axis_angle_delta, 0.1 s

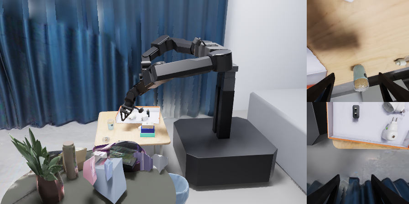R 402 -265 204, -1 0 -100, 100 0 -1, 52. L 573 48 84, 31 3 -95, 28 95 12, 74. Camera 575 1781 824, -10 -93 -34, -99 11 0

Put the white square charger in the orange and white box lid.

right position: 0.0 0.0 0.0; gripper: 5.3
left position: -1.9 0.3 0.6; rotation: 0.38 0.84 -0.39 9.5; gripper: 7.4
